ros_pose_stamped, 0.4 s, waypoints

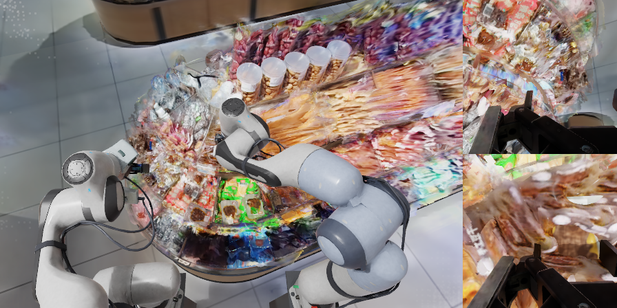R 508 5 1188, 22 -2 -97, 15 99 1, 66. L 353 361 1298, 49 1 -87, 0 100 1, 88. Camera -111 35 2120, 53 -2 -85, -2 -100 1
right_pose: {position: {x: 0.5078, y: 0.0049, z: 1.1875}, orientation: {x: 0.076, y: 0.991, z: -0.002, w: 0.113}}
right_gripper: {position: 0.0659}
left_pose: {position: {x: 0.3529, y: 0.3614, z: 1.2981}, orientation: {x: 0.000, y: 0.968, z: 0.004, w: 0.251}}
left_gripper: {position: 0.0879}

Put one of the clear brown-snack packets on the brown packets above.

right_pose: {position: {x: 0.5209, y: 0.0157, z: 1.1654}, orientation: {x: 0.071, y: 0.991, z: 0.008, w: 0.113}}
right_gripper: {position: 0.0667}
